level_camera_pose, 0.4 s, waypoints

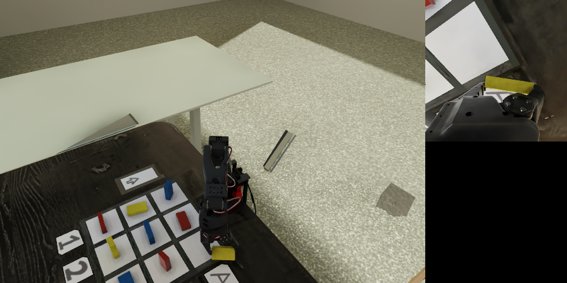R 11 663 365, 0 99 -17, 100 0 1, 59. Camera 703, 0 64 77, 100 0 0
R503666341500599483600500501059

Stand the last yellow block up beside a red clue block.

R496665345503600507599498485018
